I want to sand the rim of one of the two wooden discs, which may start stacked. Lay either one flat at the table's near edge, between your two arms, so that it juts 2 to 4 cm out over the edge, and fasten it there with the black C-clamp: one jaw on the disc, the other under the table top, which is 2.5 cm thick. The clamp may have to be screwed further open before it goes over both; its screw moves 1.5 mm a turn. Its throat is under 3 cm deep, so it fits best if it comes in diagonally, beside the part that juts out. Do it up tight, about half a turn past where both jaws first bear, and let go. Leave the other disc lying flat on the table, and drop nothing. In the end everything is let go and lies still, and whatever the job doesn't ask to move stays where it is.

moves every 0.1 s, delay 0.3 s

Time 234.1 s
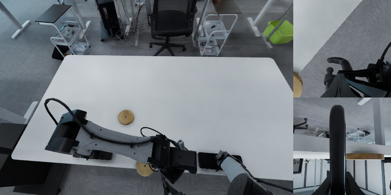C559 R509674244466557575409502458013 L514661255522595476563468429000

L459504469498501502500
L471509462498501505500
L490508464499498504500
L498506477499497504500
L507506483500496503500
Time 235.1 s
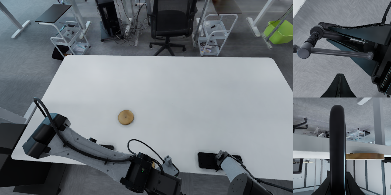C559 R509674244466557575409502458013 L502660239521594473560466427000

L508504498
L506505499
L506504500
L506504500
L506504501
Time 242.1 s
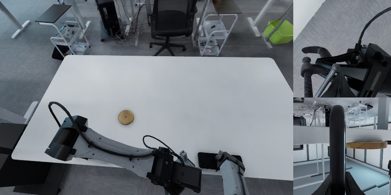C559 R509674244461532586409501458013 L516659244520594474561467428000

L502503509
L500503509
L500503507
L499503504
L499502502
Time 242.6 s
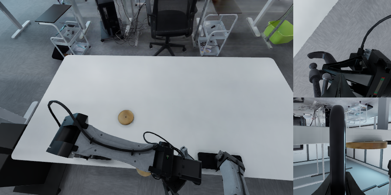C559 R509674244461532586409501458013 L517659248521594474561467428000

L499502501
L499502501
hold
hold
hold
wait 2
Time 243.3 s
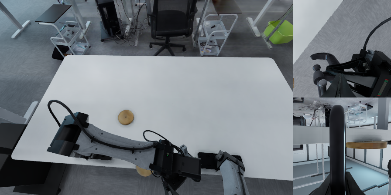C559 R509674244461532586409501458013 L516659249520595474560467427000

L494501510
L488500521
L478499521
L471499518
L468501502
L472500491
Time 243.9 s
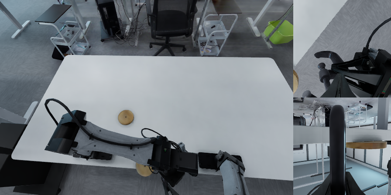C559 R509674244461532586409501458013 L514659252520594472561466429000

L477499483
L481497476
L490498470
L499498467
L509498466500497499500
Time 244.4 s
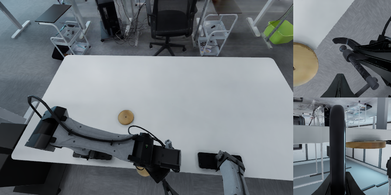C559 R509674244460532586410501457013 L501659253519595474560468427000

L516499466500496499500
L532498470500496498500
L543496474500496497500
L548494490500497497500
L547495504500498497500
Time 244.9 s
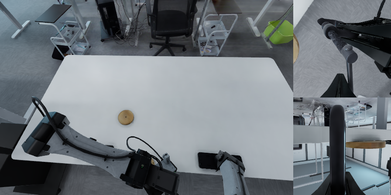C559 R509674244460532586410501457013 L499660241517595474560469426000

L540496518
L536497528
R498499500 L520498533501501497500
R498498500 L505499535501502498500
R498498499 L491500531
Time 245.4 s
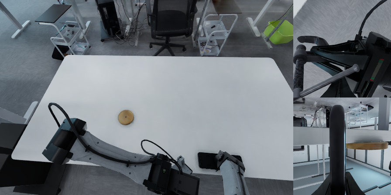C559 R510674244462533586409501459013 L513659240518595473562468429000

R498499499 L481500528
L486497517501502498500
L483500510
L481500502
L480499500
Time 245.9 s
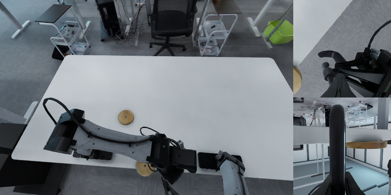C559 R509674244461532586409501458013 L513659254520594472562466429000

L489498499
L492498497
L493498495
L493498494
L495497493
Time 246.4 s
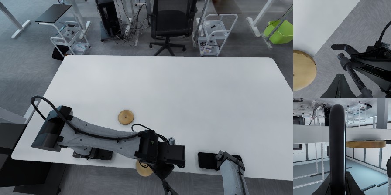C559 R509673244460532586409501458013 L506659256519594473562467429000

L495497493
L495498493
L495498492
L498498494
L500498495
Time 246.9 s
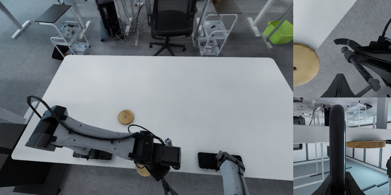C559 R509673244460532586409501458013 L502659255519594473561467428000

L502498497
L502498497
L503498497
L503497497
L502498497
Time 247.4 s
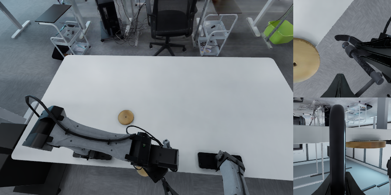C559 R509673244460532586409501458013 L500659254519594473561467428000

L502498498
L502498499
hold
hold
L501490500
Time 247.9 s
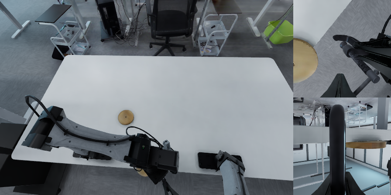C559 R509674244461532586409501458013 L501659253520594474561467428000

L501481500
R499501503 L499470501501500499500
R498502506 L500460501502500497500
R496504511 L492468504508500496500
R495505516 L484480506514499496500
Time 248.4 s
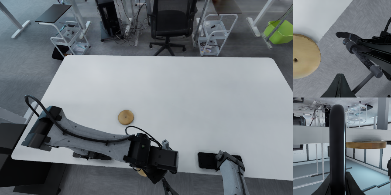C559 R509674244461532586409501458013 L499657254517595474562469428000

R494502523 L476492510518497497500
R492499525502498499490 L473499514520496498500
R490494526502498499490 L480504516516495500500
R489489525502497500490 L491505514510496501500
R491484519503497500490 L498505511506496501500
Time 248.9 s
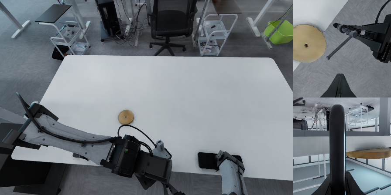C559 R508678248462534586408500460013 L492647253521597485559475424000

R495482519505498498490 L497505507504498502500
R496483513504498499490 L497505506503498502500
R495482506502497501490 L496505505503499502500
R492484505501497502490 L497504503
R490486505501498502490 L498502502
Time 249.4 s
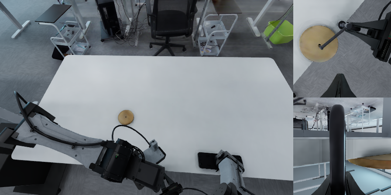C559 R506678255463534587408502460013 L489647256523597495562481424000

R487488505
R485490503500498502490
R484490501500497503490
R485489500500497503490
R485489499500497504490
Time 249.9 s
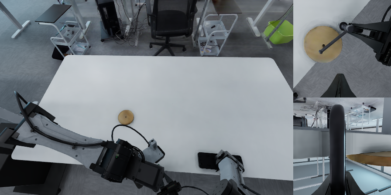C559 R504676257464533587408504460013 L488648257522598498563484424000

R484490500500498504490
R483491500500498504490
R485491500500498504490
R489491499501498504490
R491491499501498504490
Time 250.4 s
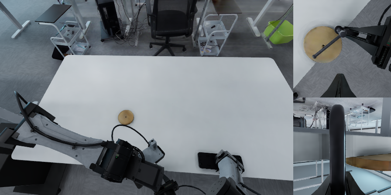C559 R501677257463534587409504459013 L488648257522598498563484424000

R491491499501498504490
R492491500501498503490
R492491500501498503490
R493492500501498503490
R495493499500499503490
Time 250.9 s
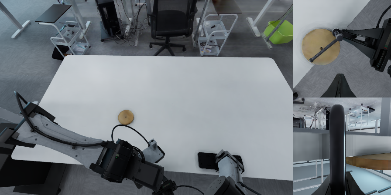C559 R500676257463534586409504459013 L488648257522598498563484424000

R497494499
R498496499
R499497499
R500498500
hold
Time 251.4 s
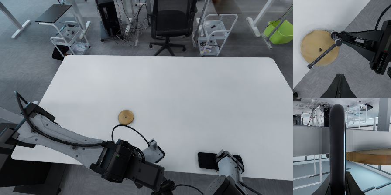C559 R498675257461532586409503458013 L488648257522598498563484424000

R500496500
R500495499
R499495499
R499495500
R499495500
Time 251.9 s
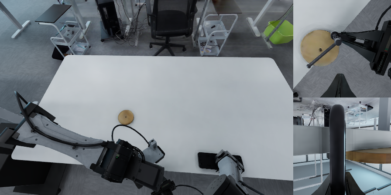C559 R498675257461533586409502458013 L488648257522598498563484424000

R499495500
R499495500
R499495500
R499496500
R498496500
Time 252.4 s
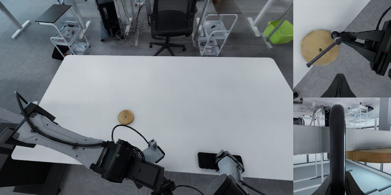C559 R498675257462534586409502459013 L488648257522598498563484424000

R496495500 L498501500
R494495500 L496501500
R491495500 L494501500
R488495500 L494499500
R485495500 L494497501
R484495500502498502490 L494495501
R485495500502498503490 L495495501
R486495500503497503490 L495495501
R487496499503497503490 L494496501
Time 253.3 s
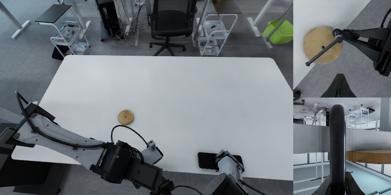C559 R497675258464536586408503460013 L486650257520598498562486423000

R490497499503498503490 L496495501
R492499499503498504490 L498495501
R492499499503498504490 L499496501
R492499499503498504490 L499496501
R492499499503498504490 L499496501
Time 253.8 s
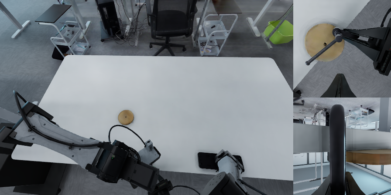C559 R495675258464536586409504460013 L484649257520598498562486423000

R492499499503498504490 L500495501
R492499499503498504490 L500496501
R492499499503498504490 L500498500
R492499499503498503490
R493499499503498503490
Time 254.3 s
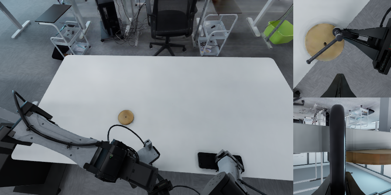C559 R495675258464536586409504460013 L484649257521598497562485423000

R495499500503498502490
R497499500502498501490
R499499501
hold
hold
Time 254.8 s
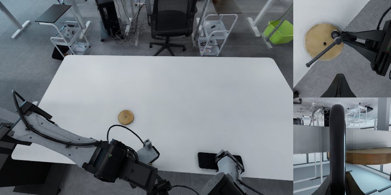C559 R494675257462534586409501459013 L484648257521598497563484424000

hold
L504511495
R501499501 L507523490
R501499501 L506531491
R501499501 L501536496
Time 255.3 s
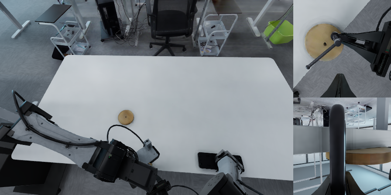C559 R493675257461534586409501458013 L484649257522598498562484424000

R501499501 L495525510
R501499501 L491514522
R502499501 L495504529
R502499501 L500498531
L510499527499503499500
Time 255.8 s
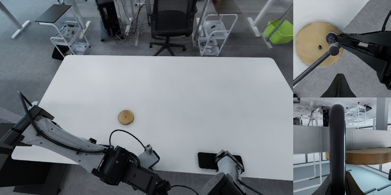C559 R493675257461534586409501458013 L484659256521598498563485424000

L517501524499504500500
L526502520499505501500
L534501518499505500500
L544496505498505498500
L548493495498504497500
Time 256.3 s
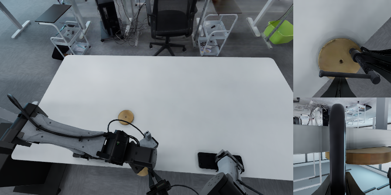C559 R493675257460533586409501458013 L485660268520598499565486426000

L545494479498503497500
L541494469498502497500
L529495475498501497500
L518495469497500497500
L508496464497499498500
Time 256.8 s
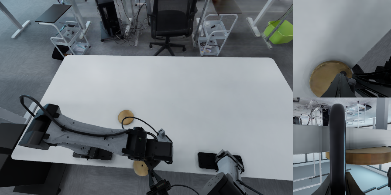C559 R493675257460533586409501458013 L498661269519598500563488424000

L507496469497499498500
L495497474497498498500
L484497479498497499500
L473498481498498499500
L466499487498498499500
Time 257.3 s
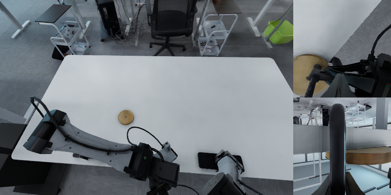C559 R493675257460533586409501458013 L500661258520598499561486422000

L467499502498497500500
L470500512499497500500
L476500521
L481501527
L490501532
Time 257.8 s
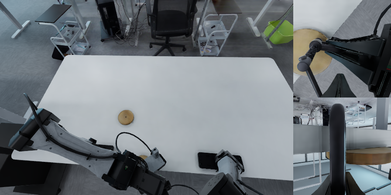C559 R493675258460533586409502458013 L489660253522597497561484422000

L495502535
L509502530500503502500
L519502523500504502500
L530502518499505501500
L539497516499505499500
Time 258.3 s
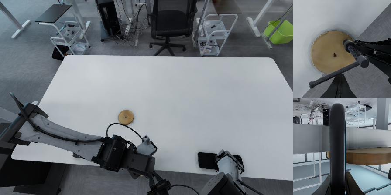C559 R494675258461533586409502458013 L483660264523597498565483426000

L533494510498504497500
L531493498498504497500
L529494489498504497500
L531494486498503497500
L525495488498502497500
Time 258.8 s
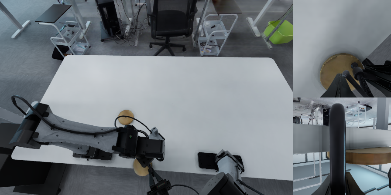C559 R494675258461533586409502458013 L491662272519598499565487425000

L520495487498501497500
L516495486498500497500
L516495486498500497500
L516494486497499497500
L516495485497500497500
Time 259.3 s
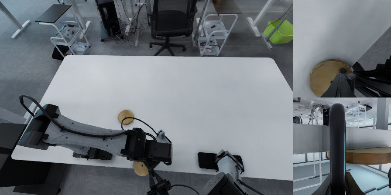C559 R494675258461533586409502458013 L496662269519598499563487423000

L515495484497500498500
L514496484497500498500
L513496486497500498500
L511497490497500499500
L511497493497500499500
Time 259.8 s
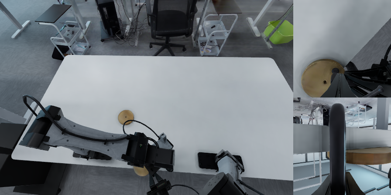C559 R494675258461533586409502458013 L498661266520598500563487423000

L510497494497500499500
L510496494497500498500
L510496494497500498500
L508497495
L505498496
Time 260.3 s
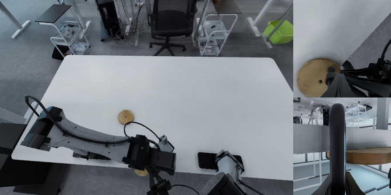C559 R494675258461533586409502458013 L499661264520598499563487423000

L503499498
hold
hold
hold
hold
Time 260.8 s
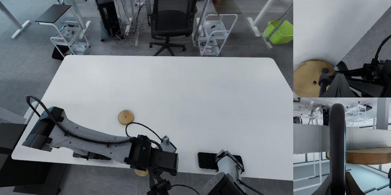C559 R494675258461533586409502458013 L501661263521598497563484424000

L500489500
L500477501
L487470496
L475468492
L469475491
L474482493500499497500
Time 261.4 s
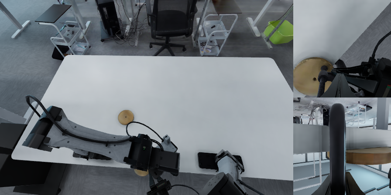C559 R494675258461533586409502458013 L501657263521598497563484424000

L477493497
L476502500502498502500
L477506503503498502500
L480505504503498502500
L481504505503498502500
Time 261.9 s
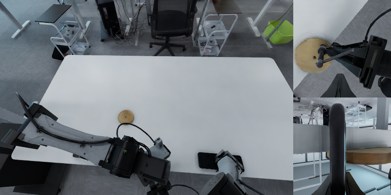C559 R494675258461533586409502458013 L493648257523597494561481423000

L482504506503498502500
L482505506503498501500
L481505506504499501500
L484505506504499502500
L488505507504499502500
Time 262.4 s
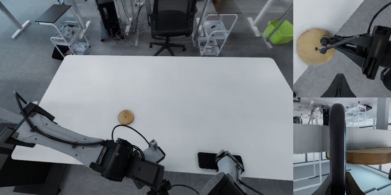C559 R494675258461533586409502458013 L488648256523597494561481423000

L490506508503498502500
L491506508503499502500
L491506508503499502500
L491506508503499502500
L493504507503499501500
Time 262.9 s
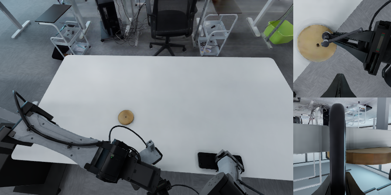C559 R494675258461533586409502458013 L486647255523597494562481424000

L496502505
L498501503
L499501502
hold
hold
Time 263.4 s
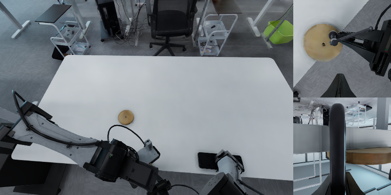C559 R494675258461533586409502458013 L484649257522598497562484424000

hold
R499500500501500502490
R500500500502500503490
R500501501503500504490
R499501501503500505490
R499501501504500504490
R499501501504499503490
R498501501505499503490
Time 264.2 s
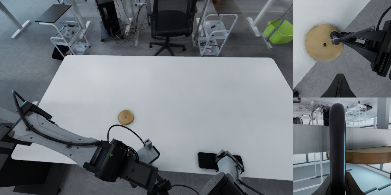C559 R494675258461533586409500459013 L484649257522598497563484424000

R498501501505498502490
R498501501505498502490
R498501501504498501490
hold
hold
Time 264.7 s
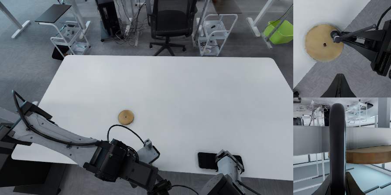C559 R494675258461532586409498459013 L484649257522598497563484424000

hold
hold
hold
L508501504
L516503509
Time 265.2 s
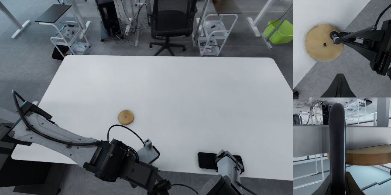C559 R493675258460529587409498458013 L484649257522598497563484424000

L527505515
L537505518
L537501515499503498500
L536503511498504497500
L535508510498505497500
L526518505498504498500
L517524501498504498500
